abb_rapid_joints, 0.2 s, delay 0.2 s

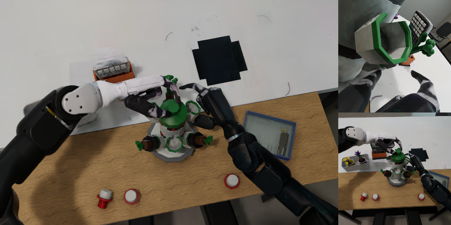R joints -34 -19 39 12 -6 6 -18, 539 -23 103, 40 86 -33, 82 -17 55, 51, tips 1 86 170, 0 153 180, -12 94 122, -29 102 125, -46 105 121. L joints -85 40 -85 22 -60 -9 -30, 466 11 250, -61 -62 -49, 70 -71 4, 24, tips -2 106 157, -3 157 162, 11 110 106, 31 106 108, 49 108 108. Camera 181 63 1005, 34 -5 -94, -15 -99 0
T_ROB_R: MoveAbsJ [-34.2,-19.1,38.7,11.9,-6.0,6.2,-18.5], vmax, fine, tool0;
T_ROB_R: g_MoveTo 50.9;
T_ROB_R: Set_thumb [0.6,85.9,169.8];
T_ROB_R: Set_index [0.1,152.9,180.1];
T_ROB_R: Set_middle [-12.2,94.1,122.2];
T_ROB_R: Set_ring [-29.0,101.9,124.8];
T_ROB_R: Set_little [-45.5,105.5,120.6];
T_ROB_L: MoveAbsJ [-84.7,39.9,-84.7,22.4,-59.8,-8.9,-29.5], vmax, fine, tool0;
T_ROB_L: g_MoveTo 24.4;
T_ROB_L: Set_thumb [-2.3,106.2,157.4];
T_ROB_L: Set_index [-2.6,156.5,161.7];
T_ROB_L: Set_middle [11.4,110.0,106.3];
T_ROB_L: Set_ring [30.6,105.7,107.6];
T_ROB_L: Set_little [49.2,108.5,107.9];

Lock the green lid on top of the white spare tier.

T_ROB_R: MoveAbsJ [-34.5,-18.5,38.7,12.6,-6.2,5.6,-19.0], vmax, fine, tool0;
T_ROB_R: g_MoveTo 50.4;
T_ROB_R: Set_thumb [0.6,85.8,169.8];
T_ROB_L: MoveAbsJ [-83.7,39.3,-82.0,23.3,-57.9,-8.0,-31.1], vmax, fine, tool0;
T_ROB_L: g_MoveTo 0.2;
T_ROB_L: Set_thumb [-2.3,106.0,157.5];
T_ROB_L: Set_index [-2.6,156.3,161.7];
T_ROB_L: Set_ring [30.7,105.7,107.7];
